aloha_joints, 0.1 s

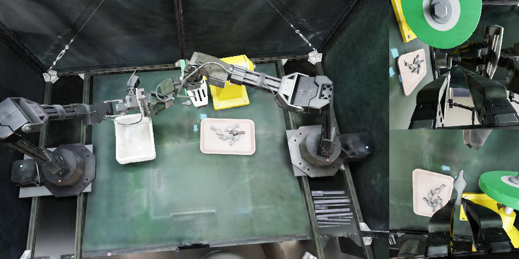R joints -24 22 -25 4 91 -34, 182 -35 177, -7 0 -100, 98 17 -7, 12. L joints 39 4 50 -139 59 65, 183 59 187, 10 -99 -4, 6 -4 100, 24. Camera -221 -6 1044, 32 -1 -95, -7 -100 -1
[0.676, 0.071, 0.880, -2.434, 1.023, 1.140, 0.39, -0.420, 0.387, -0.435, 0.069, 1.587, -0.590, 0.19]

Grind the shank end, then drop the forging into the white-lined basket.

[0.666, 0.073, 0.873, -2.437, 1.023, 1.146, 0.38, -0.425, 0.378, -0.455, 0.084, 1.587, -0.605, 0.00]
